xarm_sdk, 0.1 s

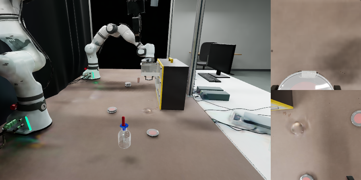R 543 -462 458, 9 18 -98, -6 -98 -19, 80. L 644 291 68, -1 -13 -99, -100 4 1, 62. Camera 557 -1227 462, -3 95 -32, 100 4 1
right.set_servo_cartesian([543.1, -461.9, 458.4, -169.2, -4.4, -4.2])
right.set_gripper_position(770)
left.set_servo_cartesian([643.6, 290.7, 68.1, 179.6, -7.2, -92.3])
left.set_gripper_position(595)

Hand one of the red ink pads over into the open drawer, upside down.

right.set_servo_cartesian([533.9, -431.2, 447.0, -163.5, -4.8, -4.6])
right.set_gripper_position(771)
left.set_servo_cartesian([629.2, 274.5, 88.1, 180.0, -13.7, -92.4])
left.set_gripper_position(206)
